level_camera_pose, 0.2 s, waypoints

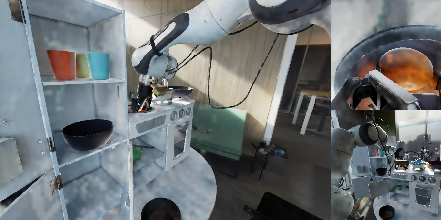R -125 227 698, -25 96 7, -42 -5 -90, 68. Camera 643, 1 27 96, 100 -4 0
R469557425475596507458495410068

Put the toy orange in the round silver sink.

R467555427471595510458497409028
